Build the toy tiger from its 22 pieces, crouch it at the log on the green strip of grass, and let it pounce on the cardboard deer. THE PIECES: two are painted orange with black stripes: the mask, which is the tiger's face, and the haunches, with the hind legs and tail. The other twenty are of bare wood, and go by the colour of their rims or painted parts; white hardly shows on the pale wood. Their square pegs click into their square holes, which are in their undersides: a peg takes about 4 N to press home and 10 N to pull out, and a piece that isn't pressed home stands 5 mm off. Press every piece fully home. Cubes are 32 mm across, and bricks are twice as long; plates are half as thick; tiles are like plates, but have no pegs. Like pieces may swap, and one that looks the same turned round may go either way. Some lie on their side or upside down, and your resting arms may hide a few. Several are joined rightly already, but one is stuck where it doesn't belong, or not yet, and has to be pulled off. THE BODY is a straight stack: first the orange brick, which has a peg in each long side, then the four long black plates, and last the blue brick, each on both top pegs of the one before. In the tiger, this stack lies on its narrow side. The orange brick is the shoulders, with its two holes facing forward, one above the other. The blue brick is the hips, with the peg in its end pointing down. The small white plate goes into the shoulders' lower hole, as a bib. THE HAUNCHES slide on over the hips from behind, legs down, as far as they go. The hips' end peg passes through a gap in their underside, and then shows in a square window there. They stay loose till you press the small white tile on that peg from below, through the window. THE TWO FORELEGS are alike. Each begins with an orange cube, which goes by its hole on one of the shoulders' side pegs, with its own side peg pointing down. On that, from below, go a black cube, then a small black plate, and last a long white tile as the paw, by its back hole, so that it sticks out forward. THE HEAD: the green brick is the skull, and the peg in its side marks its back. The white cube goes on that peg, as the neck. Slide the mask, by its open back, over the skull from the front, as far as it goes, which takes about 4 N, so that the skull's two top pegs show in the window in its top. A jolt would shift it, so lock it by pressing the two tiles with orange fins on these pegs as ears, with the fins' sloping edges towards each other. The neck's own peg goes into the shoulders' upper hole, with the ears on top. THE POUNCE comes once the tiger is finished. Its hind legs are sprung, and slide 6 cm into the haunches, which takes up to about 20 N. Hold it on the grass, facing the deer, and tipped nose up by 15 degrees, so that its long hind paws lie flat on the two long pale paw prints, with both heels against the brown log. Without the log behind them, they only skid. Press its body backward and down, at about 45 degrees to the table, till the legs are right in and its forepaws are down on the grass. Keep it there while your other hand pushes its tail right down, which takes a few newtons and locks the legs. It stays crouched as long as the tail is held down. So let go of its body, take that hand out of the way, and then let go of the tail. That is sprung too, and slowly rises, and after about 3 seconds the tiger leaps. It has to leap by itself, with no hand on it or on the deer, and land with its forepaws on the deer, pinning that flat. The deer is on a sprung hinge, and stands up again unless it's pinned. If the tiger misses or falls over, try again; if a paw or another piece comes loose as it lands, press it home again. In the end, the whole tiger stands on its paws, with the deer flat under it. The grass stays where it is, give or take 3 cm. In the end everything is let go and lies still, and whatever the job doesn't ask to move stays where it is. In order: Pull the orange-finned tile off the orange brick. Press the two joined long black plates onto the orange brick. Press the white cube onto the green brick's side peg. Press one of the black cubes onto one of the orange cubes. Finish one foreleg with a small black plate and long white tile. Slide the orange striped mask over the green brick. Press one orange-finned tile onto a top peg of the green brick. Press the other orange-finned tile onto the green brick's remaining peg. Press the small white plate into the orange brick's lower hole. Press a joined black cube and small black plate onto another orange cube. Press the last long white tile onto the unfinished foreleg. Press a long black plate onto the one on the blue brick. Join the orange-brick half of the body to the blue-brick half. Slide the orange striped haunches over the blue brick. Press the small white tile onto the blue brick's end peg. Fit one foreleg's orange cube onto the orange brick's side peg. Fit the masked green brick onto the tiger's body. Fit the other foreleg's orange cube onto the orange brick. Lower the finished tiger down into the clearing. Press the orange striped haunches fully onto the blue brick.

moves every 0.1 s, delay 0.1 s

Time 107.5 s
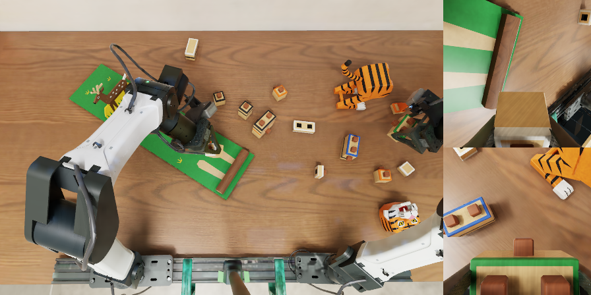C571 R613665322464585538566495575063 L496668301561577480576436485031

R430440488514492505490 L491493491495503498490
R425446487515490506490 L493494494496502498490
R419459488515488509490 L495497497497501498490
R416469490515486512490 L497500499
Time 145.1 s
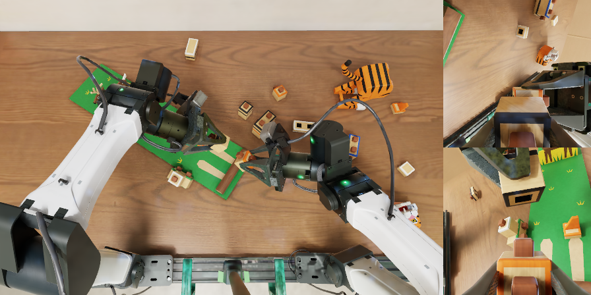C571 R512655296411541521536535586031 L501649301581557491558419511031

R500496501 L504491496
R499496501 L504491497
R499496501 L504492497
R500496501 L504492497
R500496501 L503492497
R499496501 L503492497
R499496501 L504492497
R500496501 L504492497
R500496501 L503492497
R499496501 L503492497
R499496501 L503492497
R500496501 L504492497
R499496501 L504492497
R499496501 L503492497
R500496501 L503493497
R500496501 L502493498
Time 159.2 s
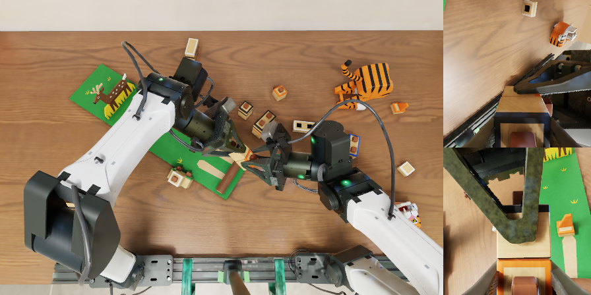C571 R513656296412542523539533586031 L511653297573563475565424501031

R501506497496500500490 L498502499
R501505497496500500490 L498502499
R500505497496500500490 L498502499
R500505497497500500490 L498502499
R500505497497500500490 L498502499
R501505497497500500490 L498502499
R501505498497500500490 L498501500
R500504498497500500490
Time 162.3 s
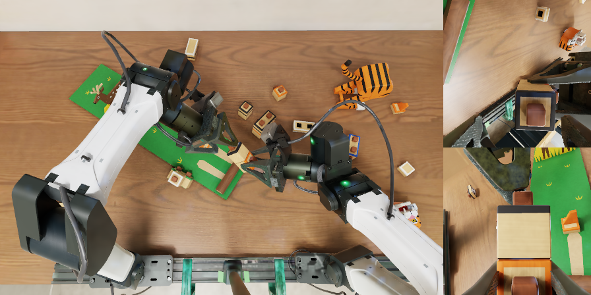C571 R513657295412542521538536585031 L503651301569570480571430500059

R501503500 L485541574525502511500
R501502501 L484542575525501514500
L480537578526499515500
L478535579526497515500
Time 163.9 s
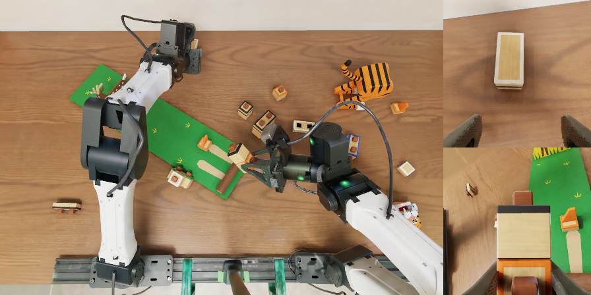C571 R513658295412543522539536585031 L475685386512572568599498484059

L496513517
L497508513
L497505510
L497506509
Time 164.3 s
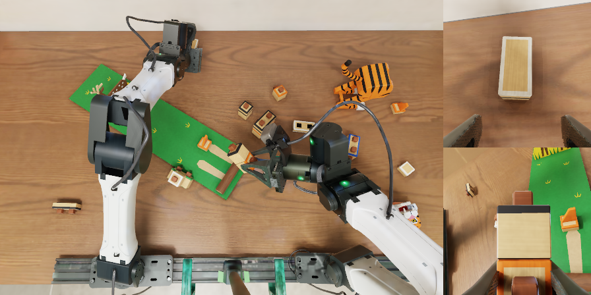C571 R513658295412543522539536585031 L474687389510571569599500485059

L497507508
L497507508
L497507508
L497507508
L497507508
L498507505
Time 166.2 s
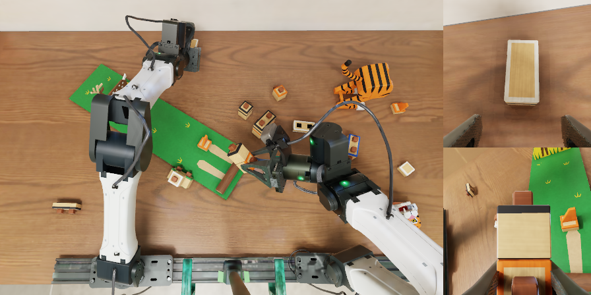C571 R513658295412543522539536585031 L473688391510571569599502484059

L501500502
L502499501
L502499501
L502499500
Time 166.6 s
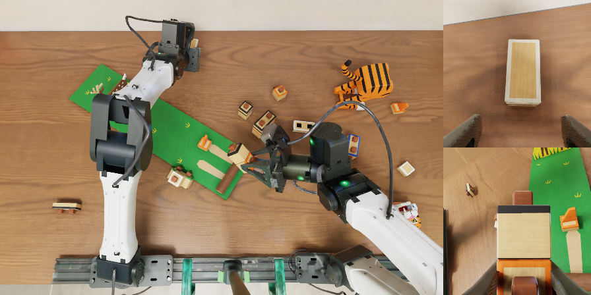C571 R513658295412543522539536585031 L473689391510571569599502484059

L502499500
L503503506
L504507512
L504512516501502499500
L504517515
L504517513
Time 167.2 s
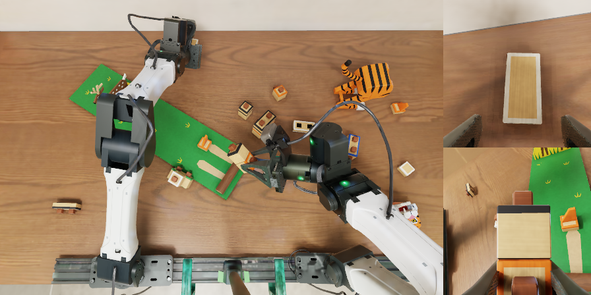C571 R513658295412543522539536585031 L474691396510570571599502484059

L504515512
L503510509
L503507507
L502504503
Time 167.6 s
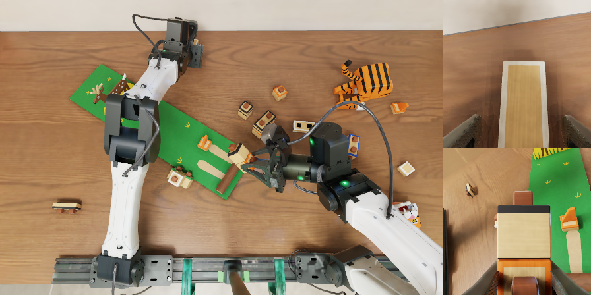C571 R513658295412543522539536585031 L475696400511570571599502483059

L502502501
L502501499
L502501499
L501502499
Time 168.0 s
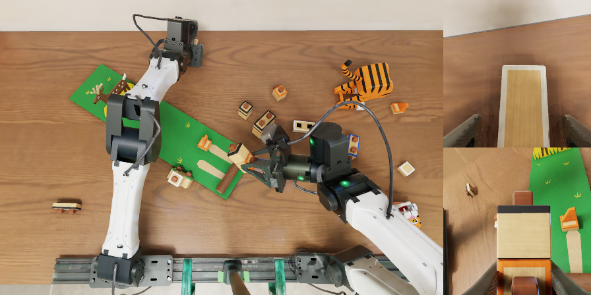C571 R513658295412543522539536585031 L475696401511570571599502483059

L502502499
L502502499
L501502499
L501502498
L501503498
L501503498
L501503498
L501503498
L501503498
L501503498
L501503498
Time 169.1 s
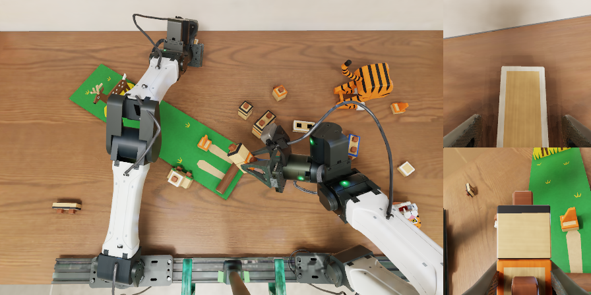C571 R513658295412543522539536585031 L475696401511570571599501483059

L500502499
L500502499
hold
hold
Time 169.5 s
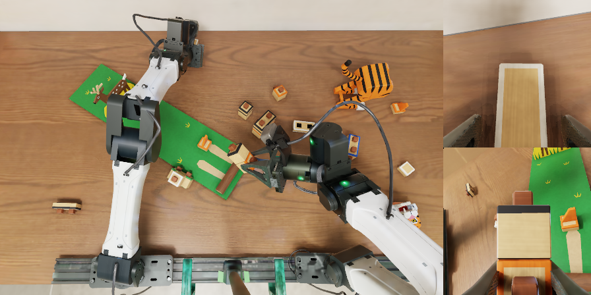C571 R513658295412543522539536585031 L475696400512570570598501482059

hold
R496501501493500499490 L500500500500500500460
R492503502486501498490 L500500500500500500460
R485502506477502497490 L500501500500500500462
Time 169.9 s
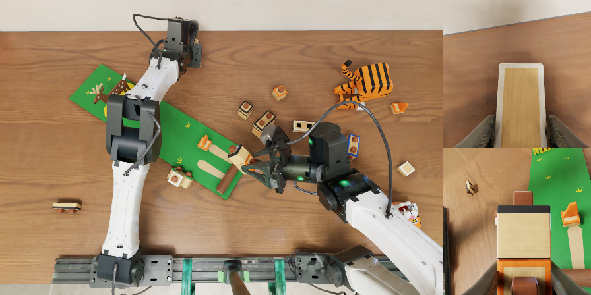C571 R513660294413546519539541582031 L475696400512570570598501482034

R478497511472503497490 L500500500500500500470
R477497511471505496490 L500489500500500500470
R478499510471506495490 L500477500500500500470
R481498508475506495490 L500472482492501493490
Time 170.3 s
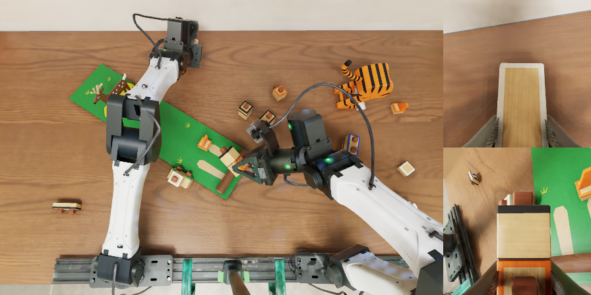C571 R508664295417555503544563564031 L475696400512571569598501482031

R482498508479506496490 L501467466485501486490
R486496507485505497490 L503468444477500477490
R488495506488504497490 L506472431474498471490
R491494506494503499490 L510470424472495468490
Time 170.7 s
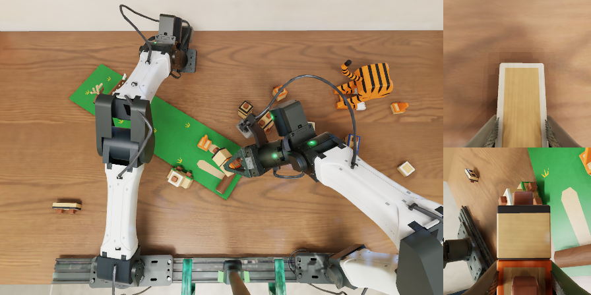C571 R504667295421560492552574544031 L473695386521584550598486483031

R493493506 L514468421471493467490
R495492506 L517463422471491467490
R495492506 L519458422471489467490
R495492506 L519452424471487467490
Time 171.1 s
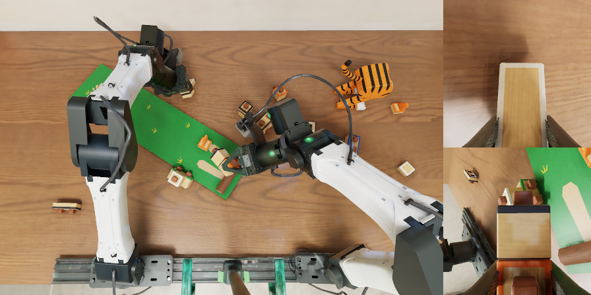C571 R503667295421561491553575539031 L474692358543588519589455502031

R495492506 L519449425471486468490
R495492506 L518447431472485469490
R495492506 L518446435472485470490
R496494505 L517449443475485473490
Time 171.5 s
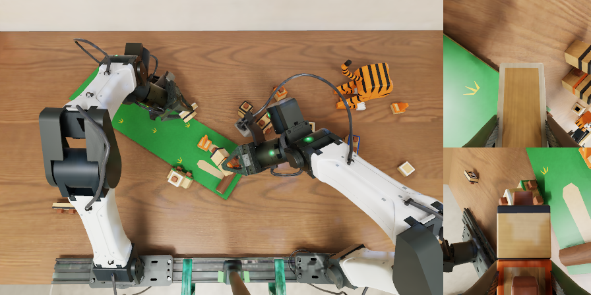C571 R503666295421561491553575539031 L478680331569573497568437538031

R498496503 L516452450477486476490
R499499502 L518460459484489482490
R499499502 L521468466490492487490
R499499501 L520477473495494491490
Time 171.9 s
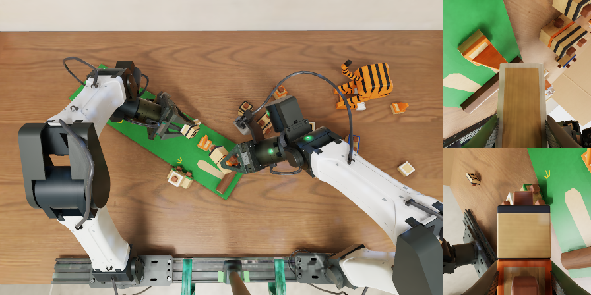C571 R502666296421560492553575540031 L481671318580559492553436557031

R499499501 L519482477497496494490
R499499501 L516486481497498496490
R499499501 L513488486497500497490
R499499501 L509490490
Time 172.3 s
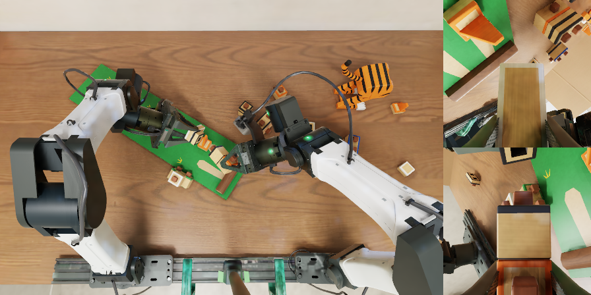C571 R502666296421560492553575540031 L484668314583555494547436561031

L508490491
L508490492
L508491492
L508491492
L508491492
L508491492
L508491492
L506491492
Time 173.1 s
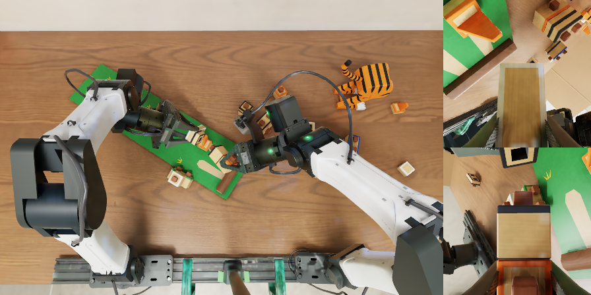C571 R502665296421560492553575540031 L485668313583555494547436561031

L504493495
L502497497
L501500498
L501500498
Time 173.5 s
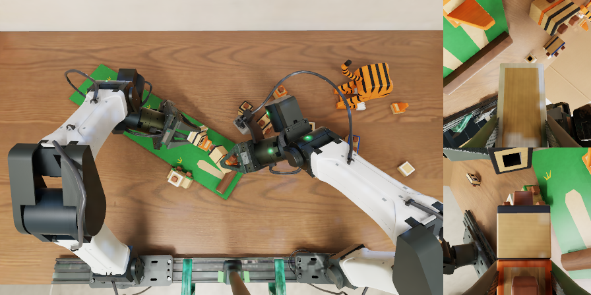C571 R502665296421560492553575540031 L486666312584554494546435561031

L501500498
L501500498
L501500498
L501500498
L501500498
L500500498
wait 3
L503499499
L505500499499500500490
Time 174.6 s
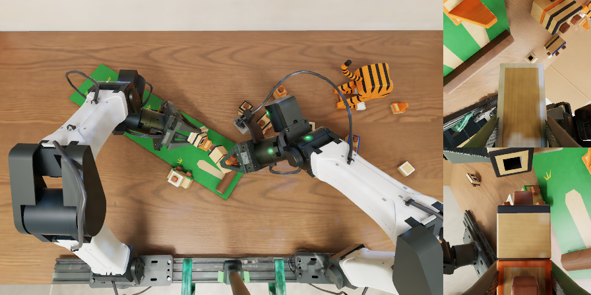C571 R502665296421560492553575540031 L487666311584554493546436561031

L508500497
L508500496498500499490
L507500494
L506499494
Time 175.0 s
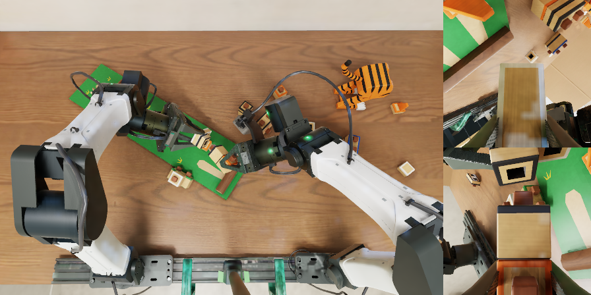C571 R502665296421560492553575540031 L489666310584553492546436561031

L506499495
L505499495
R500499501 L505499495
R500499502 L505499494498500500490
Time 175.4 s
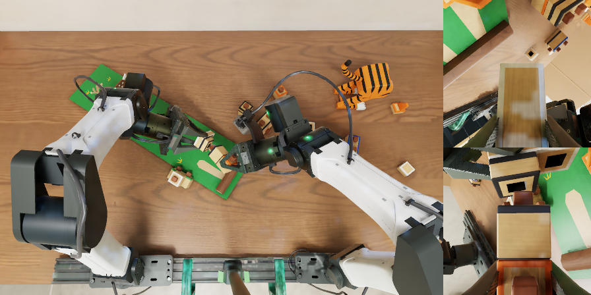C571 R502665296421560492553575540031 L491666308585553492546436561031

R500499503501500500490 L505499495
R500500503 L505499496498501499490
R500500503 L505499496
R500499503 L505499497
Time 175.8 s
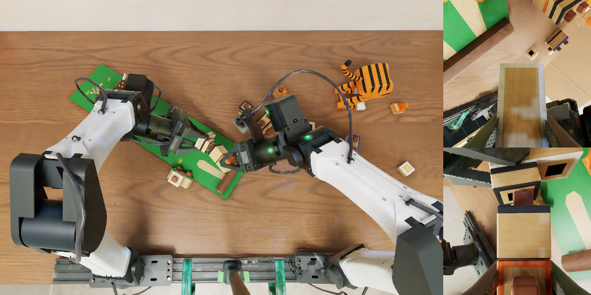C571 R502665297420560492553575541031 L491666307584553492546436562031

R500499503 L505499497
R500499503 L505499497
R500499503 L505499497
R500499503 L505499497
R500499503 L505499497
R500499502 L505499497
R501499504502501500490 L502501498
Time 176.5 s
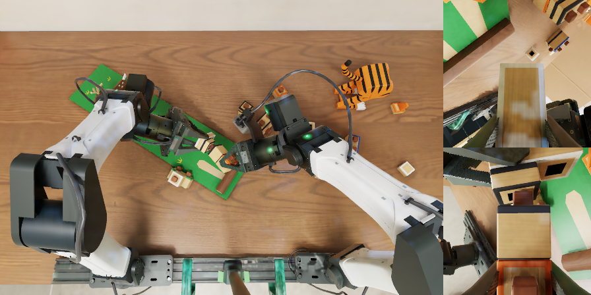C571 R502665297421560492553575540031 L491666307584553492546436562031

R502499505 L500503499499503500490
R500497501502500501490 L503501501500503499490
R497495498502498502490 L506500504501503498490
R496494496502497503490 L508499507501502497490
R495493494501496504490 L510497508502502497490
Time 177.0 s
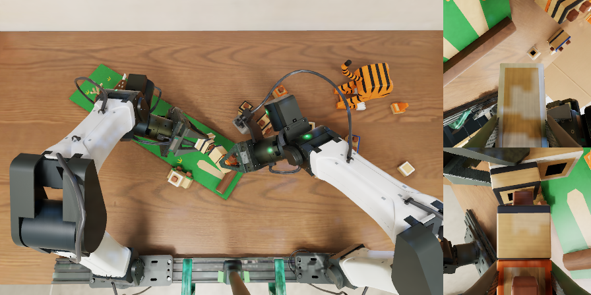C571 R502665296421560491553575540031 L491666307584554492547437562031

R493491491501495505490 L512496509502502496490
R492490488501494506490 L513495509501502496490
R492490489501494506490 L512496508500505496490
R493491489500494505490 L510497508499508496490
R493490489500494505490 L511497508501512495490
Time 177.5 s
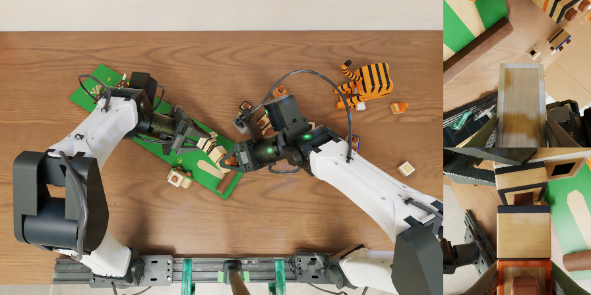C571 R502665296421560491552575540031 L492666308584554489548437561031

R493490489500494506490 L512497509503514494490
R494492492501495505490 L511498508504514495490
R496493495501497504490 L509500506504514495490
R499496501502499501490 L506502501503511497490
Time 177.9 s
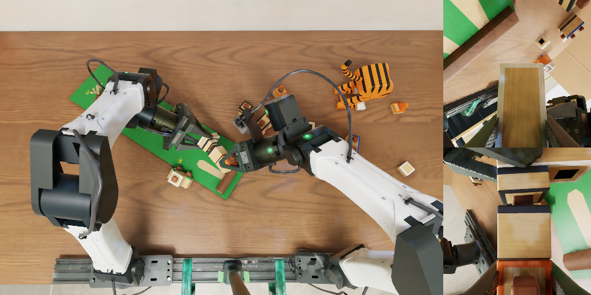C571 R502665296421560491552575540031 L493666308582553477555439557031

R503499508504502499490 L504505496502507498490
R503498510505502499490 L504504495501505499490
R502498511505502499490 L505504494499503499490
R501496514507503499490 L508503491497503498490
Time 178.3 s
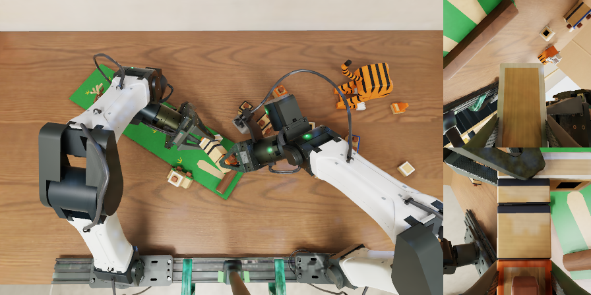C571 R502665296421560491552575540031 L494666307581552472558437551031

R501494518509503499490 L511502488496503498490
R501492522511504499490 L514501484495504497490
R500489527513505499490 L518499480493505496490
R500488526512504500490 L517499479493505496490
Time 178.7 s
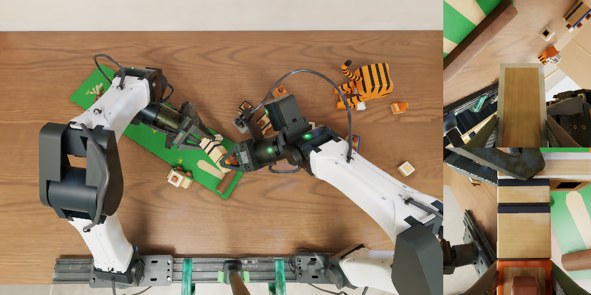C571 R502665296421561492553575541031 L495666307581552473558436551031

R500489525512504500490 L517499480493504497490
R500492517508503500490 L511501487495503498490
R500495509504502500490 L504503493497502500490
R501498502501501500490 L499504498499501501490
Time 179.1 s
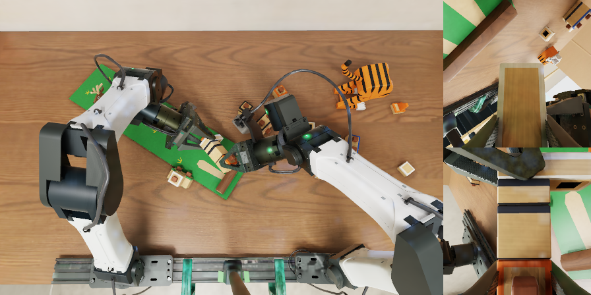C571 R502665296421561492553575540031 L495666307581552473558436551031

R501501496498500500490 L494505503501500502490
R502501495 L493506505
R502502494497500501490 L491506506501500503490
R502502494 L491506506502500503490
R502502494 L491506506502500503490
R502502494 L491506506501500503490
R502502494 L491506506501500503490
R502502494 L491506506502500503490
R502502494 L491506506502500503490
R502502494 L491506506501500503490
R502502494 L491506506501500503490
R502502494 L491506507502500503490
R502502495 L492506507502500502490
R502502496 L492506508502500502490
R502502496 L492506508502500502490
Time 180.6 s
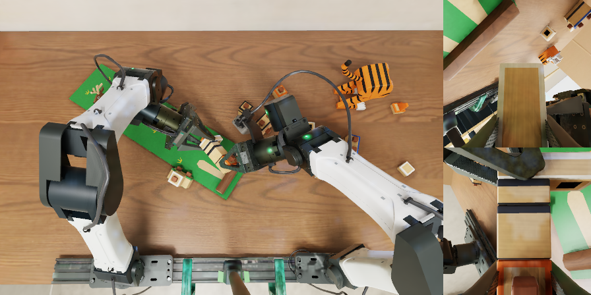C571 R502665296420560491552575540031 L494666306581552472558437551031

R502502496 L492506508503500502490
R502502496 L492506508503500502490
R502502496 L492506508503500502490
R502502496 L492506508503500502490
R502502497 L492506508503499502490
R502501497 L493505507
R502501498 L494505507
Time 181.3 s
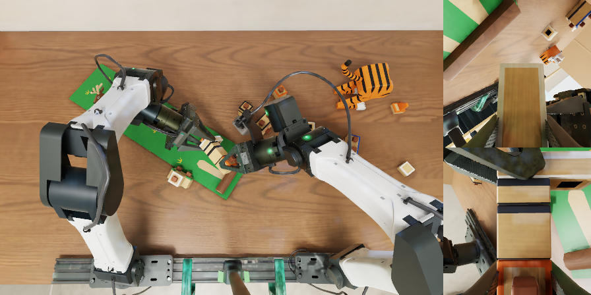C571 R502665296420560491552576539031 L495666306580552472559437550031

R502501498 L494505506
R502501498 L493504506
R502501498 L494504506
R502501498 L494504506
R502501498 L493505506
R501501498 L493505506
L493504507
L493504507
L492504507501499502529
L492504507501499502529
L493505508502499502522
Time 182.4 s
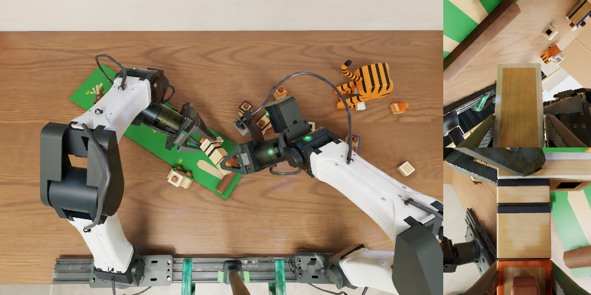C571 R503666294421560490553576538031 L495666306580553471559437550047

R497494506503499501490 L493505508
R497493506504499501490 L493505508
R497493506504499501490 L493504507
R497493507504500501490 L493504507
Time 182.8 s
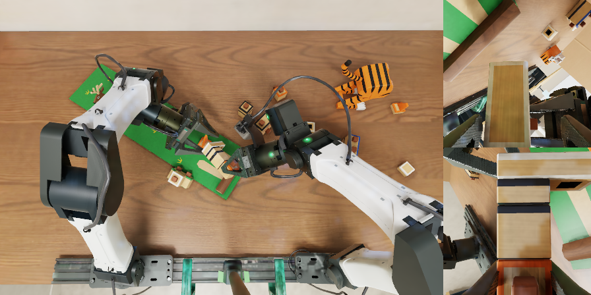C571 R503667293421561488553576537031 L494666306580553472559436550058

R497493507504500501490 L494504506
R497493507504500501490 L487499508
R497493507504500501490 L479494511
R505491507509498498490 L460486510505500504500
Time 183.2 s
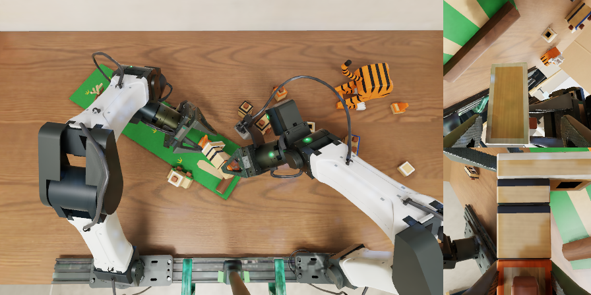C571 R503667293421561488553576537031 L492665308580553473559437551058

R514488508514497495490 L446482508511501507500
R520484518524493488490 L434484499520503513500
R523480530534489484490 L429485489526506518500
R505485553538486481490 L435484478526507521500
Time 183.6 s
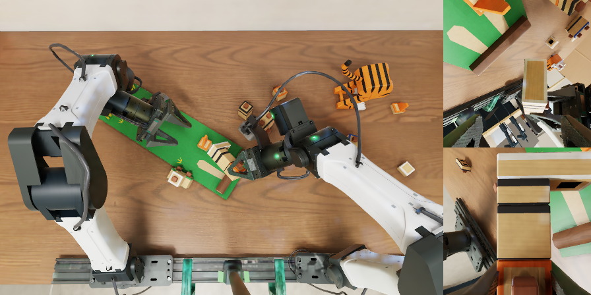C571 R508665293427567490557569545031 L475661311577561480562437546058

R489492569538485479490 L441489471522507522500
R475505578532486478490 L451497470515507521500
R470520572525488477490 L457502473511506519500
R469530568519490480490 L467503477508505516500
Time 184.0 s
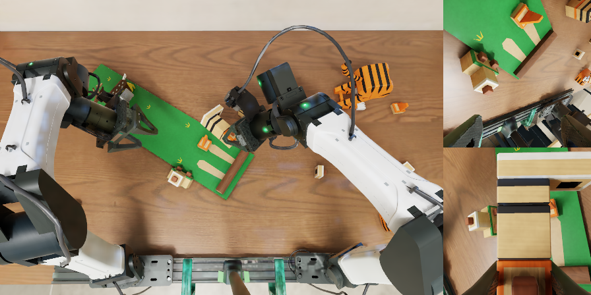C571 R502660314439579507557538573031 L457655305562578495576441529058

R468532567516492483490 L475503480505504513500
R468538563514493485490 L485503485503503509500
R467543559512494486490 L491504489501502505500
R470548550511495487490 L495504491499501503500
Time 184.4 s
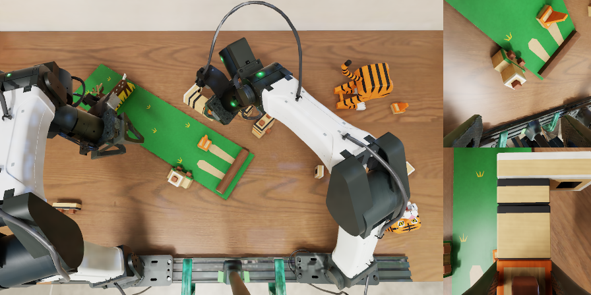C571 R491668335449585515554517582031 L450655301553585499583449522058

R472550544510495488490 L497503492
R479550534508496490490 L498502493
R482548528507497491490 L498502493
R490545518505498493490 L498502493
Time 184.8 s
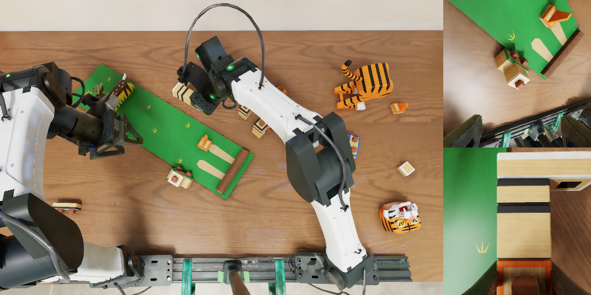C571 R482683347456588520550506586031 L450655301552585498583449522058

R494541511504499495490 L498502494
R497535505502499496490 L498502494
R499533501501500496490 L498502494
R501531497499500496490 L498502494
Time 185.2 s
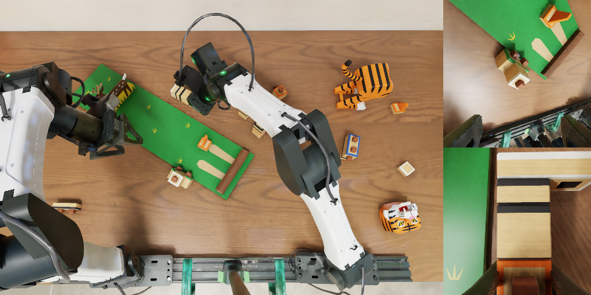C571 R479690352457587524549501587031 L450655301552585498583449522058

R503530495498500495490 L498502494
R503529494497500495490 L498502494
R503527495497500495490 L499501496
R503527495497500495490 L499500498
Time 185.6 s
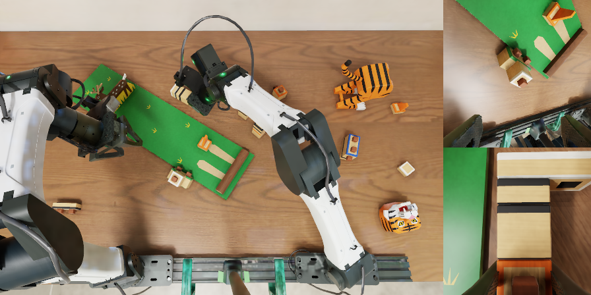C571 R479691352457587524549500587031 L449656300551586498584450522058

R502526495498500495490 L500500498
R502525495498500495490
R502524495498500495490
R502524495498500495490
R502524495498500495490
R502524495498500495490
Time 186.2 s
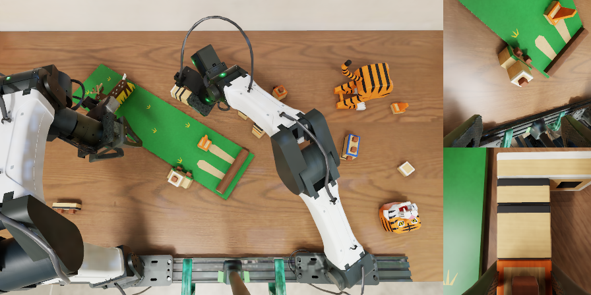C571 R479691352457587524549500587031 L449656299551586497584451522058

R502524495498500495490
R502522496498500496490
R502514497
R502505499
